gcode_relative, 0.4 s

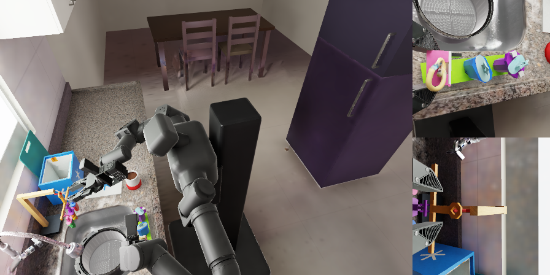R 512 -73 230, 91 -3 -42, -3 -100 1, 46. L 246 181 110, -3 -50 -86, -100 8 -1, 47. Camera 96 690 1164, -19 -70 -69, -96 26 0

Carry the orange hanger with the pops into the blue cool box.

T1 G91 G1 X0.0 Y0.0 Z0.0 A0.0 B0.0 C0.0 S45.0
T2 G91 G1 X-5.3 Y-0.1 Z-2.8 A0.0 B0.0 C0.0 S1.2
